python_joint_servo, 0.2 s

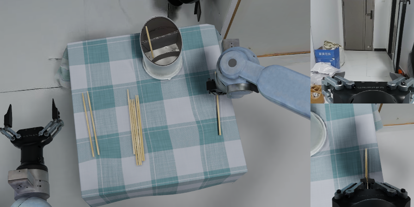R joints 15 51 -67 82 146 -31 62, 544 -198 21, 14 -2 -99, -14 -99 0, 3. L joints 41 -18 29 -117 -60 -19 -45, 537 299 199, 99 -1 -17, -1 -100 0, 103. Camera 178 47 1129, 31 -5 -95, -16 -99 0
right.servo_j([0.265, 0.886, -1.173, 1.427, 2.553, -0.542, 1.083])
right.gripper.move(0.003)
left.servo_j([0.723, -0.311, 0.506, -2.044, -1.054, -0.334, -0.779])
left.gripper.move(0.103)

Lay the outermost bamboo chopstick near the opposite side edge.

right.servo_j([0.256, 0.888, -1.177, 1.416, 2.543, -0.544, 1.069])
right.gripper.move(0.000)
